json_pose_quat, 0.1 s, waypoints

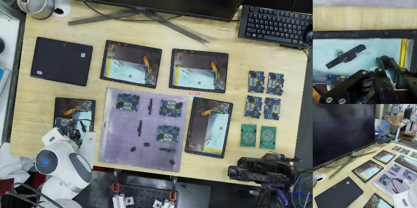R 310 295 22, 0 1 -100, -100 -2 0, 15. Camera 522 1 1103, -1 0 -100, 13 -99 0
{"arm": {"position": [0.310, 0.295, 0.022], "rotation": [0.004, -0.715, 0.699, 0.006], "gripper": 0.015}}

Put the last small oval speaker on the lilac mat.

{"arm": {"position": [0.310, 0.294, 0.029], "rotation": [0.000, -0.716, 0.698, 0.000], "gripper": 0.000}}
